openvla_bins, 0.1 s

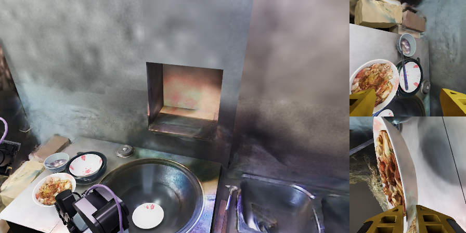R -469 362 1019, -62 -2 79, 26 94 23, 8. L -603 153 901, -24 17 96, 22 -95 22, 63. Camera 943, 0 -85 -52

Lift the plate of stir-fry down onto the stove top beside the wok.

126 132 131 128 128 128 0 129 128 128 128 128 128 174
